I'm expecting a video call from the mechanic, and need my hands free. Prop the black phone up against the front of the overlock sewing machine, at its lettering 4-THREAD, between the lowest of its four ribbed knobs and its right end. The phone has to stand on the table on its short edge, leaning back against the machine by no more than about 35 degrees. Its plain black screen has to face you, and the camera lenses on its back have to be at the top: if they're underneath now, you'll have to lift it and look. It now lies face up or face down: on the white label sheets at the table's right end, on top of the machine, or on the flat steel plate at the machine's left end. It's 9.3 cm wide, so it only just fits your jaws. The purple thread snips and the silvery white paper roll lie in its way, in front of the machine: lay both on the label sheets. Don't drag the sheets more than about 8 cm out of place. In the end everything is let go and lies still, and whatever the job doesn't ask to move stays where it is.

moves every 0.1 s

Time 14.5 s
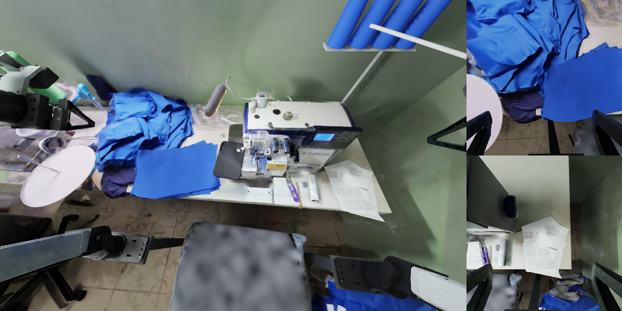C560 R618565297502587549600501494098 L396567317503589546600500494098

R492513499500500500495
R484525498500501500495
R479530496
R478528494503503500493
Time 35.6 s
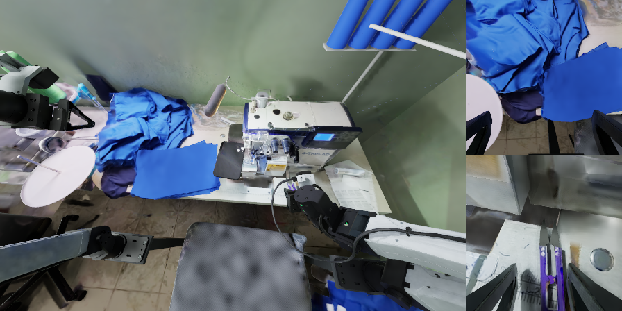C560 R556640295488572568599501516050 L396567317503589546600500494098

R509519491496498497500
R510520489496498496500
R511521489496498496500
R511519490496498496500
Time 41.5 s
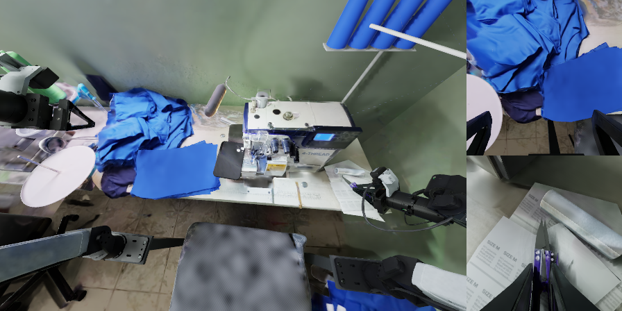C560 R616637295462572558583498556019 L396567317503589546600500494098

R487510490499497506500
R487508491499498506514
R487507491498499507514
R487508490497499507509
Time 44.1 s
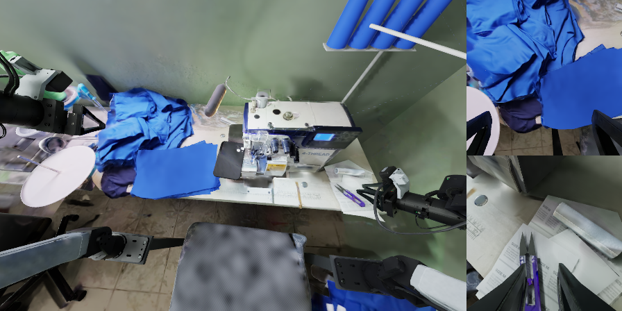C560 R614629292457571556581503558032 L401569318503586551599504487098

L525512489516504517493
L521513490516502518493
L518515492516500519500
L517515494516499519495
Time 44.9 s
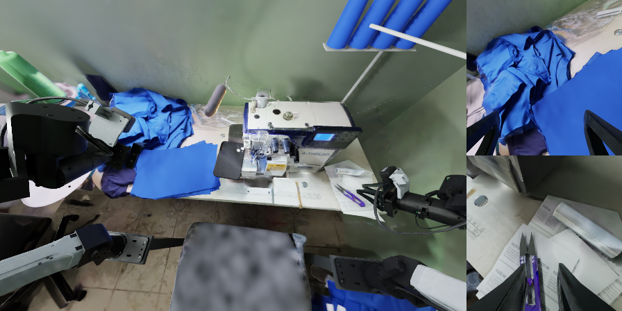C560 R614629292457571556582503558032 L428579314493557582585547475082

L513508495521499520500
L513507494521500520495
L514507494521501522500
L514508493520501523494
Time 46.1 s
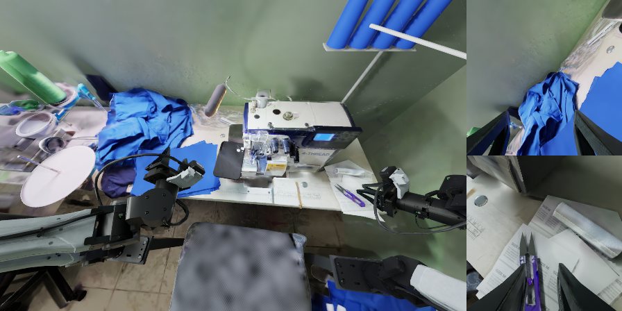C560 R614629292457571556582503558032 L459592306498510599547588492061

L529518486504501524493
L530515486504501523500
L532512486505501522493
L535509487505501520493
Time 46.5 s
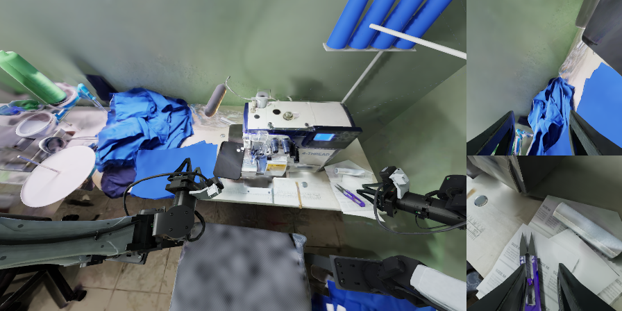C560 R614629292457571556582503558032 L470598302501505600530595495052

L533510487504501522500
L522507491503500519500
L518504492503500516494
L517503493502500513494
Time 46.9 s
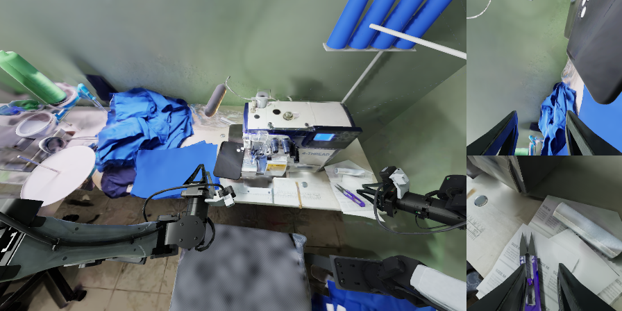C560 R614629292457571556582503558032 L478601299504502600515599497046

L519505493502500513500
L517504493502500510500
L514504494502500510500
L511504495501500509500
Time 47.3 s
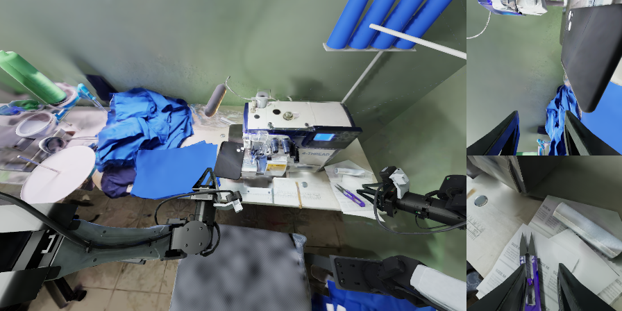C560 R614629292457571556582503558032 L483603297505501600507600499045

L510503496501500508500
L510502496501500506500
L511503495501500505500
L511503495501500505500
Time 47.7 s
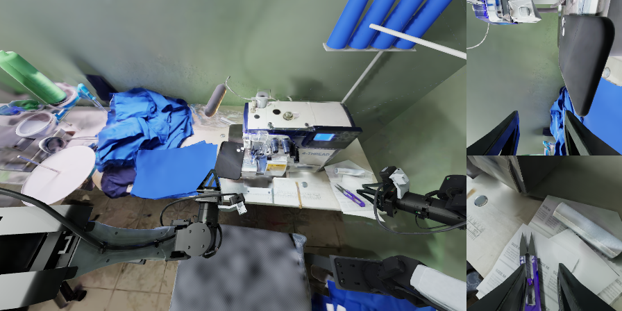C560 R614629292457571556582503558032 L485604297506500600502600500045

L508502496500499504500
L505501497500499503500
L503499498
L502498498
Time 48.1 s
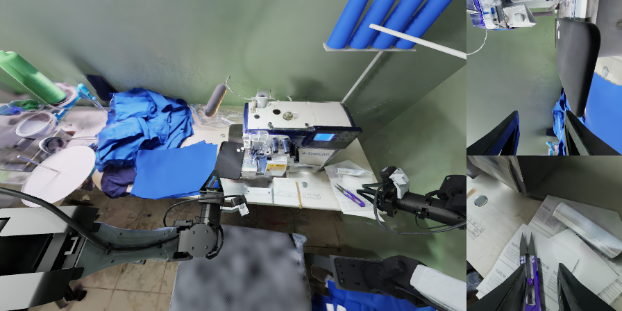C560 R614629292457571556582503558032 L487605296507500600497600500045

L502498498
L502498498
L502499498
hold
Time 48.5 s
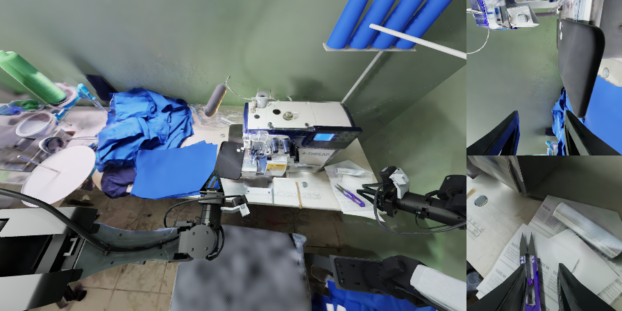C560 R614629292457571556582503558032 L487604296506500600499600500045

hold
hold
hold
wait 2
L500515499500502500500
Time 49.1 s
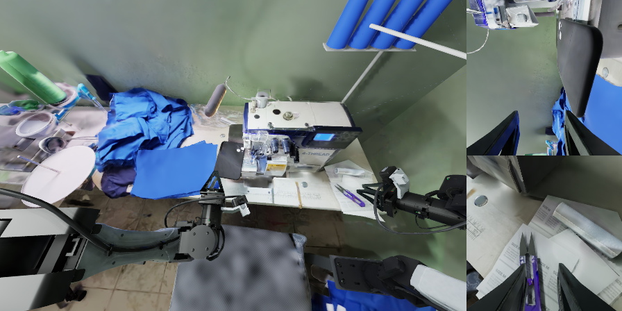C560 R614629292457571556582503558032 L487605296506500600499600500045

L499530499
L498534499500503503500
L498527508500503505500
L497516517500503504500
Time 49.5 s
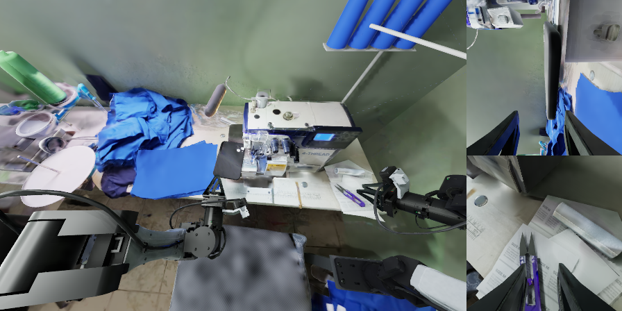C560 R614629292457571556582503558032 L488612295506499600502600501045

L499510525500503504494
L499507531500502504494
L500504522500502503500
L502502512500503502500
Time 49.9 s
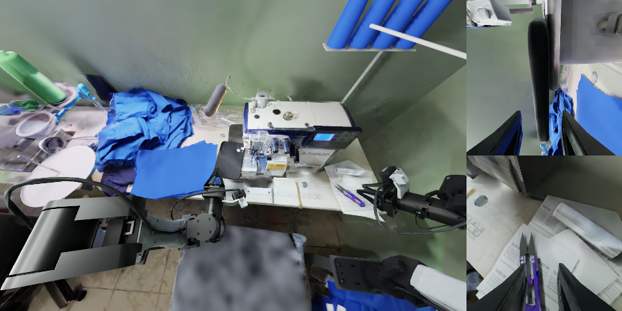C560 R614629292457571556582503558032 L487614303507499600499600501040

L503501505500503501460
L502501504500502501460
L501501504500502501484
L500502505500502501491
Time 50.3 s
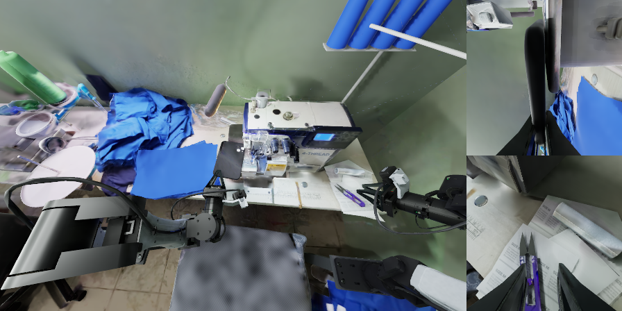C560 R614629292457571556582503558032 L487614303508499600500600501009

L500502504500502501491
L500502503499501501491
L497495500
L494487499
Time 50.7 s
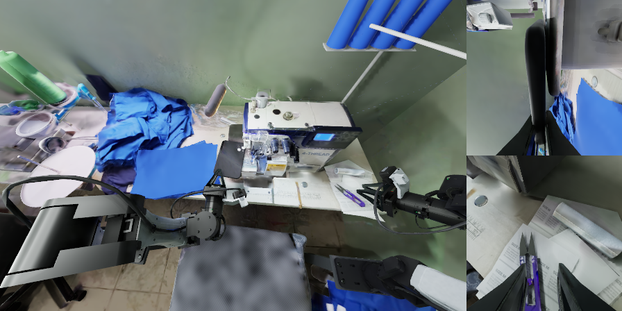C560 R614629292457571556582503558032 L488614303509500600501600500009

L484479495
L473474491
L477477491
L485481494501499495491
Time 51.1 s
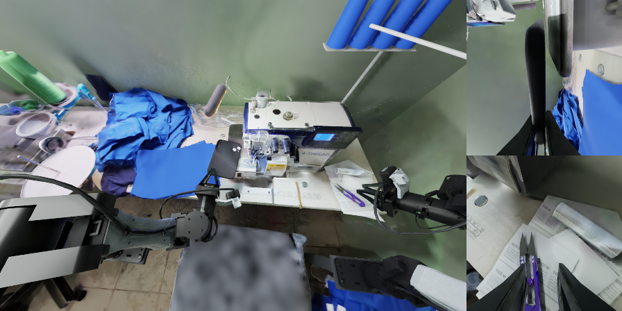C560 R614629292457571556582503558032 L483611303511501599494600499009

L492486496501498495491
L493487497501498495491
L494486497501498494491
L494486497501498494491
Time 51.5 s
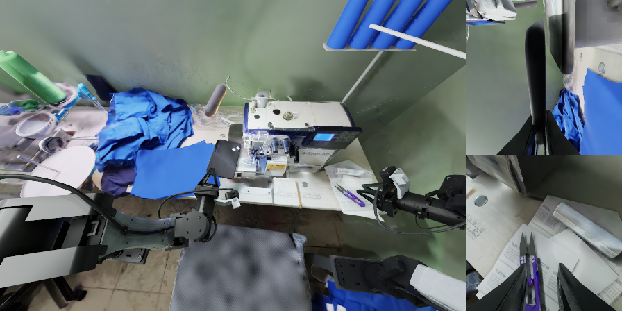C560 R614629292457571556582503558032 L482611303511501599493600499009

L495488497501498494491
L496492497501498496491
L498497497
L499500498
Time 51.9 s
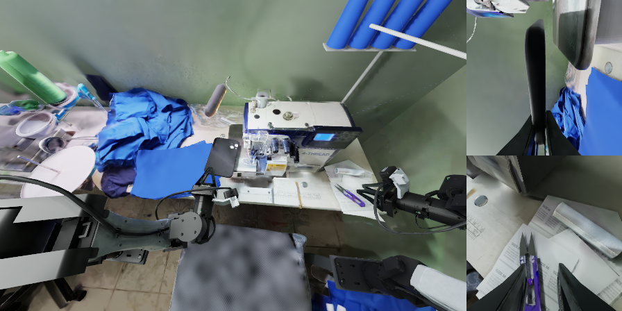C560 R614629292457571556582503558032 L481607302509500600499600500009

hold
hold
hold
hold
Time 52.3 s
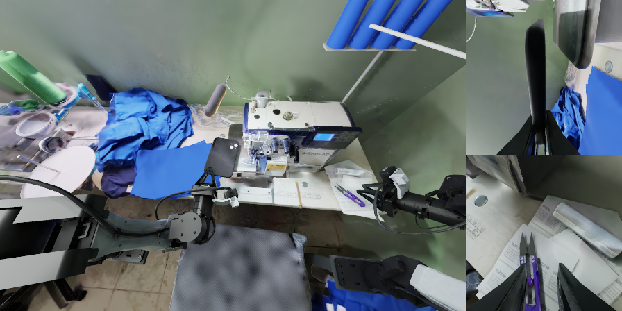C560 R614629292457571556582503558032 L481607302508500600498600500009

R489491500497502502506 L500500500498501482491
R477482499494505504506 L500500500497501464491
R476480500493506504500 L501500500496501459491
R477479500491510505507 L502500500496501450491
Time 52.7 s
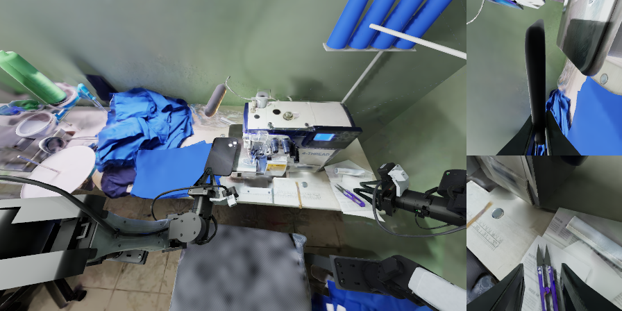C560 R606623291455571555582507557039 L481607302508500600525597498009

R475480499488512506507 L502500500495501444491
R479482499489512505500 L502500500496501449491
R480480500489513505506 L502501500495501446491
R478480499488514505506 L502501500495501443491
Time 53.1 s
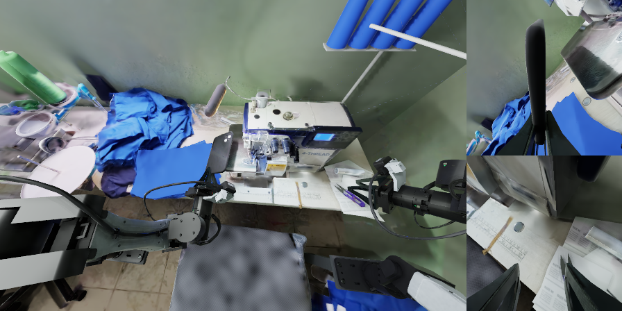C560 R598617291455573552584515552046 L481607302508500600563577495009

R480482500489513504500 L502501500495501449491
R480480501489514504506 L502501500495501446491
R478480500488514505506 L502500500495501443491
R482482501489513504500 L502500500496501449491
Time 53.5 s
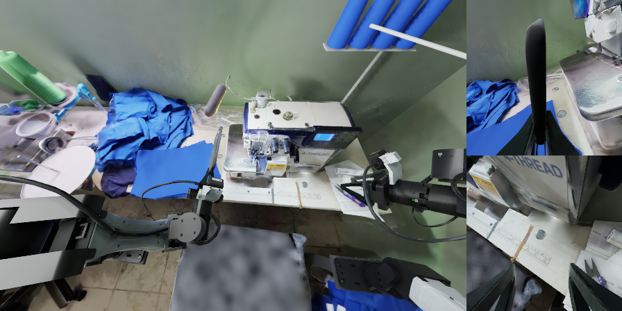C560 R587608290454575547586526543053 L480607302508500600595529492009

R481480502490515504507 L502500500496501447491
R478479501489515504507 L502501500495501444491
R481481501490514503500 L502503500495501450491
R484481503491514503506 L507496488496503464491
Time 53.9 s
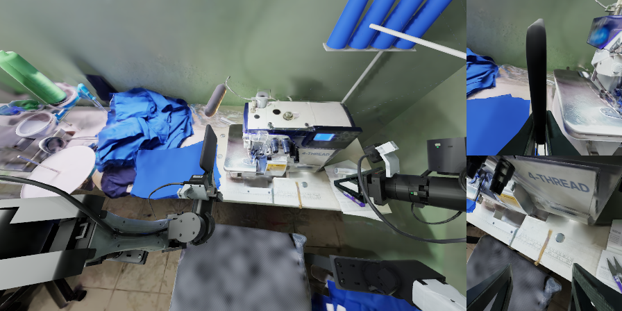C560 R578601289453577543588534534061 L480606301508501600598480492009

R483483503490514503506 L512488475497505477491
R480482503490514503500 L516482466497507484491
R489490504492512501500 L510486478498504489491
R489490504492512501507 L510484479498503489491
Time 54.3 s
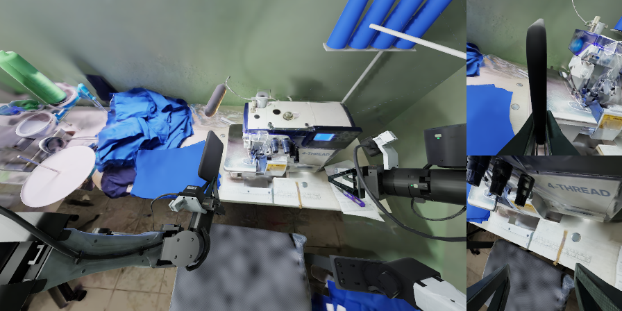C560 R571594289453578541588540525066 L484603292516502599593466485009

R486488503492512501507 L512483476499503491491
R479483504492512502500 L517478467498505490491
R488488505494511501500 L514482478499503492491
R488489505493511501506 L513480478498503490491
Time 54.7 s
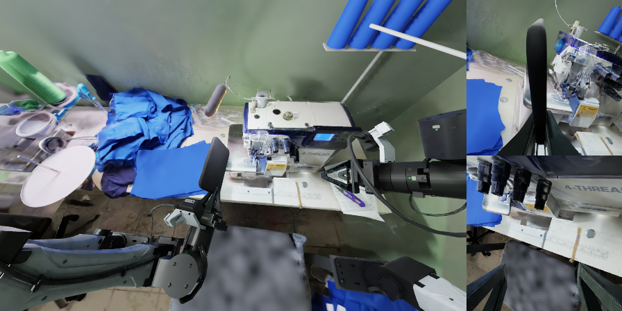C560 R564589288452579538588545518071 L488599283523502597590462479009

R485488504492511501506 L514480475498503491491
R478482505492511502500 L518475467498505490491
R486489505495510501500 L514478478498503490491
R482485505493512502506 L519476475498505490491
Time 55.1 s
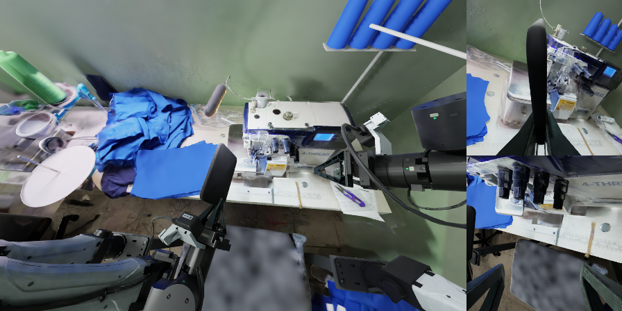C560 R557583288451580534587549508077 L492593273530502595585455474009

R475480504491513502506 L527471469497508489491
R468474506490513504509 L538468473500511488491
R470477506490514504507 L542469485502512489491
R476482506491514503500 L542482495507511500491
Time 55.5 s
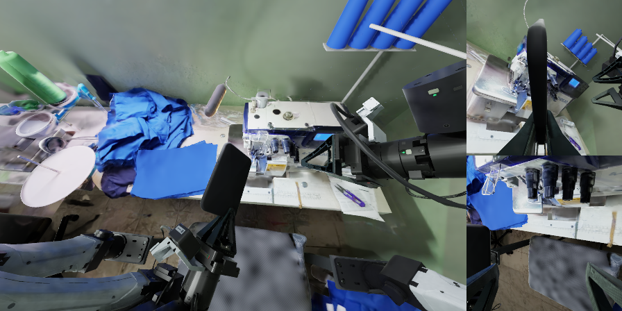C560 R548575287449581530584553498087 L499582266537498593570435470009

R477483506492514502506 L545496508511512509491
R477483506492513502506 L546498521512512506491
R477484506493512502500 L545496527511511503491
R484491507495510501500 L539499518509510504491
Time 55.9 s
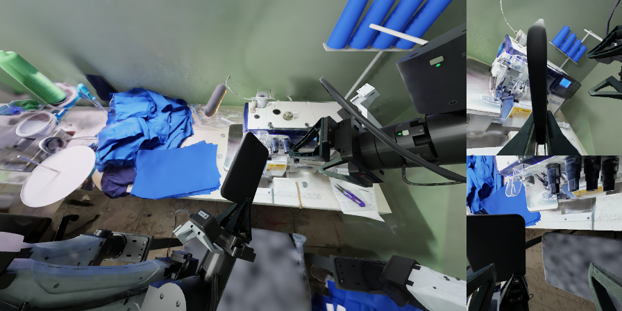C560 R539567287448581527581557486092 L508580271543492590569439461009

R487494506496509500507 L536499513508511503491
R489496506496508499507 L533499512507510502491
R488495506497507499500 L531499515506509502491
R489497507497507499500 L528500513506508502491
